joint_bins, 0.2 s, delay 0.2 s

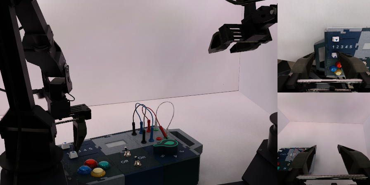R joints 12 -56 61 4 30 1, 242 -231 302, 78 25 -58, 23 -97 -11, 69. L joints -23 -16 64 0 41 -35, 164 227 104, 2 -1 -100, 19 -98 1, 69. Camera -784 314 572, 91 -27 -33, -28 -96 0

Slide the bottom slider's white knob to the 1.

128 128 128 128 128 128 255 128 128 128 128 128 128 255
